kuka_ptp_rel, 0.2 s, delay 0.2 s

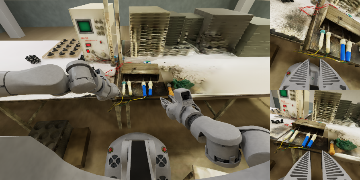R joints -117 -55 -11 -159 52 -37 -52, 179 -145 121, 88 12 -46, 20 -97 13, 35. L joints 16 76 94 -146 -128 -10 63, 235 132 83, 56 -16 -81, 21 -92 32, 30. Camera -225 23 544, 75 0 -67, -1 -100 0

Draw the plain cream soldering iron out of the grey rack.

R: PTP_REL {A1 1.05, A2 1.19, A3 -2.25, A4 0.74, A5 -1.26, A6 0.19, A7 -0.59}
L: PTP_REL {A1 -2.59, A2 -2.94, A3 1.85, A4 2.09, A5 -1.98, A6 0.08, A7 0.01}
L: GRIP(31.1)
